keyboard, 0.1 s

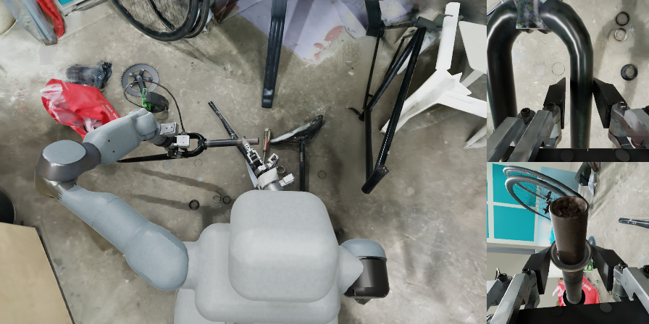R 10 1254 495, -46 11 88, 21 98 -1, 46. L -227 1303 465, 35 94 -1, 2 -2 -100, 27. Camera 1531, 0 95 31, 100 0 0

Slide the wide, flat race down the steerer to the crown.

R> a7 s1 x46 L> x27
